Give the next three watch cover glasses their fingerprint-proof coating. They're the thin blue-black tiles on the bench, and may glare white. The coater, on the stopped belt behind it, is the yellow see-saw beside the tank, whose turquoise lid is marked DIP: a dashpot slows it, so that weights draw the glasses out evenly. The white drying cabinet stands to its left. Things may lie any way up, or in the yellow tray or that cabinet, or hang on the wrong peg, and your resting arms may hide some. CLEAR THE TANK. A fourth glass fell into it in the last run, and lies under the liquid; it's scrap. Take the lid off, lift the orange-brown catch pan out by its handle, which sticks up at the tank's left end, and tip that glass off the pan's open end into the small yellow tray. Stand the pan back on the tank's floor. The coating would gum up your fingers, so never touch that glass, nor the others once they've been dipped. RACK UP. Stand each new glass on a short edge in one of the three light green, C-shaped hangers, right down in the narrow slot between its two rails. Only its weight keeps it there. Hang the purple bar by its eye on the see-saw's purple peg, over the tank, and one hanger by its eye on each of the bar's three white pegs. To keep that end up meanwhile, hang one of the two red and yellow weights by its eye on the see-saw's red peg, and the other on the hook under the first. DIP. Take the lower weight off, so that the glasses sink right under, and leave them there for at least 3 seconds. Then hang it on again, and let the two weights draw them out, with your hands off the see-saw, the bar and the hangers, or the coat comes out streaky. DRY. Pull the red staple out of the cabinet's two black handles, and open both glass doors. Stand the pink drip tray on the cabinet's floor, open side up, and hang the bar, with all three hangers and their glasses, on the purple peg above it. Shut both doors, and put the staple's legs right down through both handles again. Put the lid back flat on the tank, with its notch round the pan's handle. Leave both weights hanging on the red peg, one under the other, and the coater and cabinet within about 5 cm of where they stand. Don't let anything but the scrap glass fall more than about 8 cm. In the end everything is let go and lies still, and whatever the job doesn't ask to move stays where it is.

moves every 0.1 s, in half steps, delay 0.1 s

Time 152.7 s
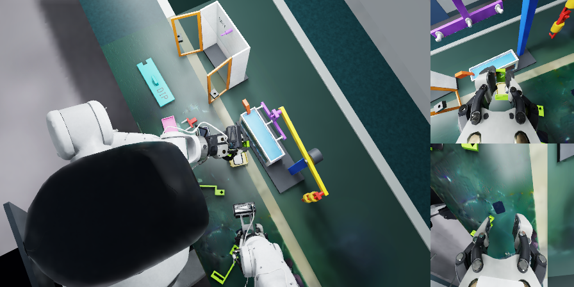C576 R528778245496596526599501513050e543654184 L520754317587547512507513401019e392739315

L482532485500518529490
L483532488501516531490
L482532485500514533490
L482532485498512532490
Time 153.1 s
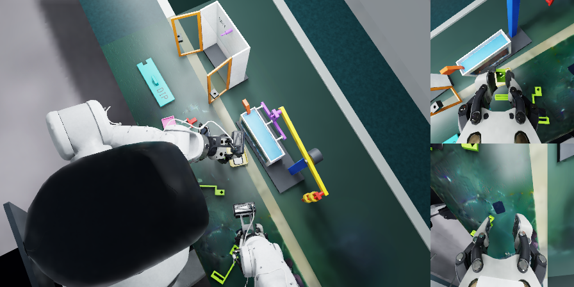C576 R528778245496596526599501513050e543654184 L516761314575567501491512401019e396740319

L481538483498508532490
L481540483498504534490
L481540478497502536490
L483540479498500534490
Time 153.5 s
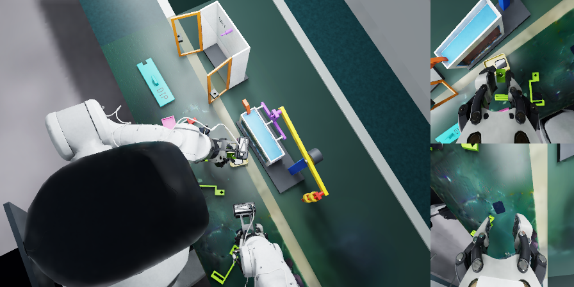C576 R528778245496596526599501513050e543654184 L512769311555584497484507402019e405742322

L484540477498496534490
L481540478498492534490
L483540488504494535490
L480542504509496537490e639396649
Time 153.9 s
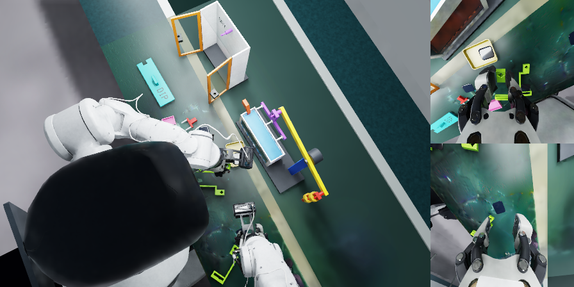C576 R528778245496596526599501513050e543654184 L508777303531595493487497401019e421739336

L483540508508496535490
L486538498506494531490
L493524497504496520490e561464515
L502520501503500508490e539478507
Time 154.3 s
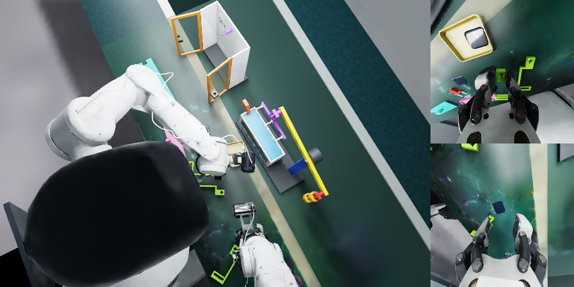C576 R528778245496596526599501513050e543654184 L504785302508600496492497400019e441725353

L503524499501500507490
L496528498501498507490
L497522497501498507490
L497518497e523484504
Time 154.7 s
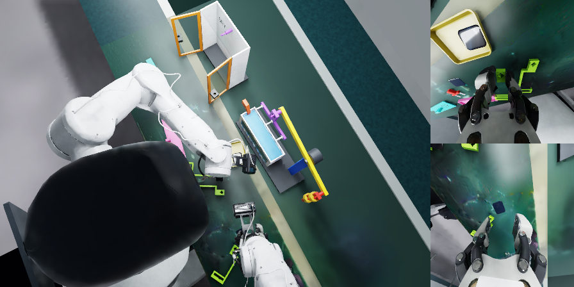C576 R528778245496596526599501513050e543654184 L504789302503600498494498400019e446723353

L498516495500500504490e525480507
L503514503503500503490
L502514501
L499514497498500504490
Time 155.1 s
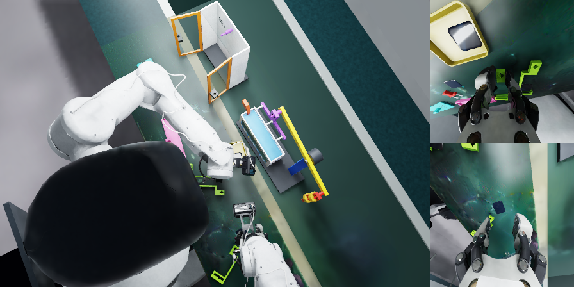C576 R528778245496596526599501513050e543654184 L503792301499600498494498400019e449721353

L499510497e515486505
Le517484506
L505498504
L503498503
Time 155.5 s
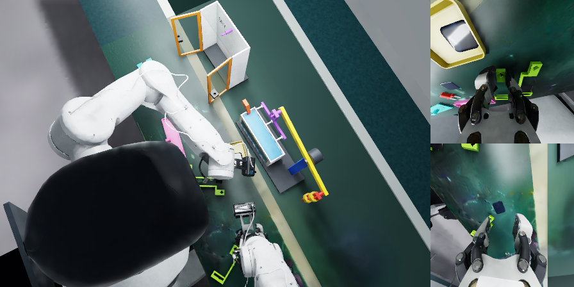C576 R528778245496596526599501513050e543654184 L503794301498600497494497400019e451720353

hold
hold
L502504501
L502508501
L500510500
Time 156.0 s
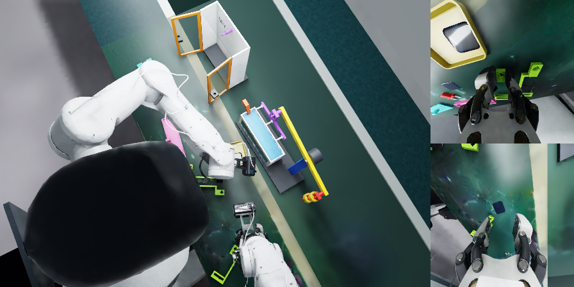C576 R528778245496596526599501513050e543654184 L504794301498600497494497400019e451719353

L497510497
L497508497e512488503
L499506497e515484505
L500506504
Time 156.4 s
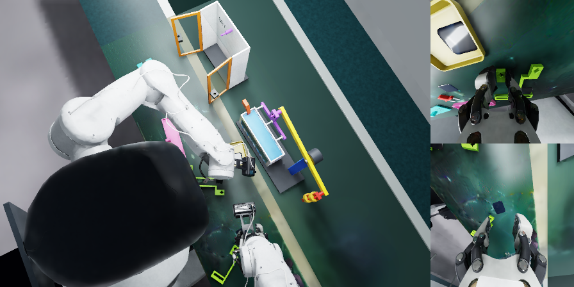C576 R528778245496596526599501513050e543654184 L503796301498600496494496400019e452719354

L501506503
L500500500
hold
hold
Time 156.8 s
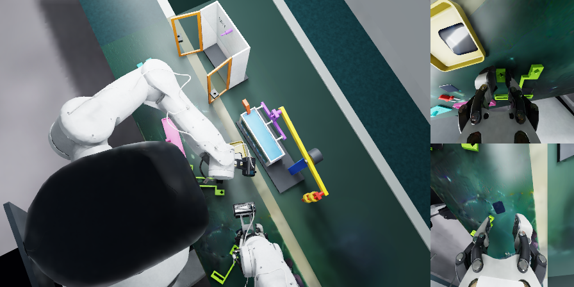C576 R528778245496596526599501513050e543654184 L504796301498600497494497400019e453718354

hold
L500502500500500500518
L500502500500500500518
L500500500500500500514
hold
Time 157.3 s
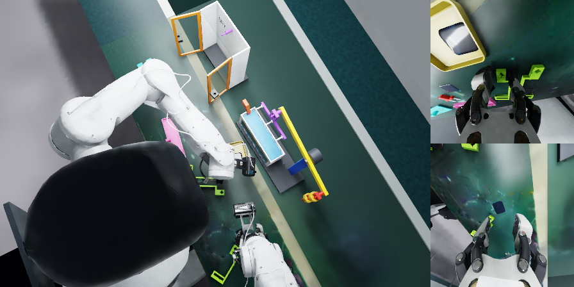C576 R528778245496596526599501513050e543654184 L503796301498600497494497400033e453718354

hold
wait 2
L499472502500504500500
L498444505500506500500
L496452523498520499514
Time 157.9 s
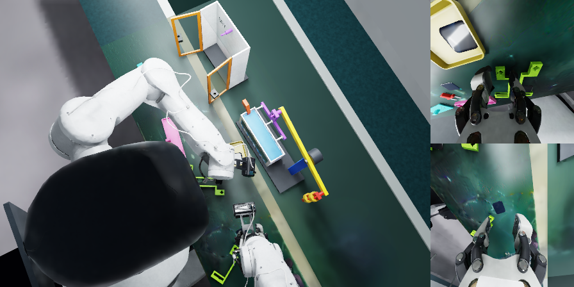C576 R528778245496596526599501513050e543654184 L503793301497600497492497400034e453716355

L491472538498534499514
L486490546500536500508e492452536
L485498544502536501500e493450534
L487500549503538499500
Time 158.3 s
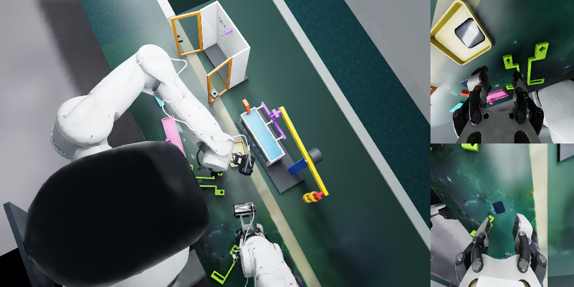C576 R528778245496596526599501513050e543654184 L501788307496600496470495405048e451709361

L486500546501538498500
L486502546500536500500
L485502544500536500500
L486500544501538498500e484464521
